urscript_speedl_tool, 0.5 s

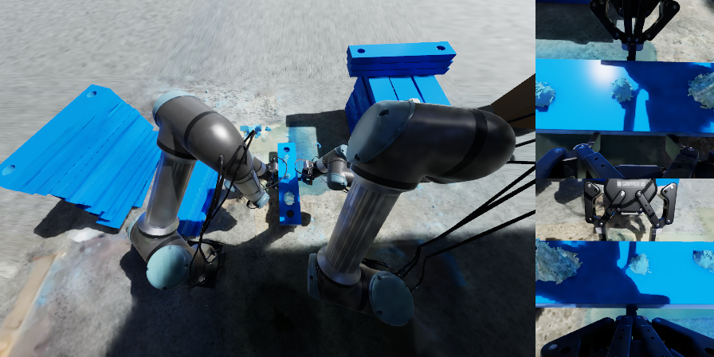R 145 872 387, -49 87 0, 0 0 100, 0. L 11 889 386, 50 87 -1, 0 -1 -100, 88. Camera 940, -5 91 41, 100 5 0

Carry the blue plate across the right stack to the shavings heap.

speedl(in_tool([0.047, 0.020, 0.026, 0.00, 0.00, 0.00]), a=5) # right
rq_move(255) # right
speedl(in_tool([-0.046, -0.020, -0.028, 0.00, 0.00, 0.00]), a=5) # left
rq_move(0) # left
